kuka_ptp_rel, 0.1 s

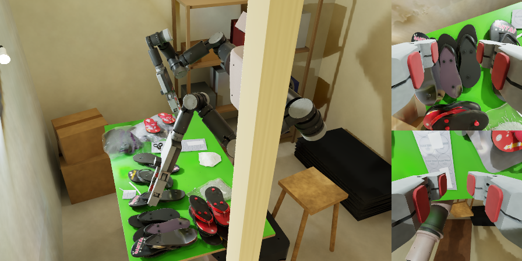R joints -34 77 -123 99 80 -127 -93, 299 -271 150, -26 28 -92, -34 -92 -19, 43. L joints -144 -102 137 -81 -8 113 -31, 584 288 151, 44 12 -89, -26 -93 -25, 77. Camera 746 1242 1120, -28 -78 -56, -94 34 0

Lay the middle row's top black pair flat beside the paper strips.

END
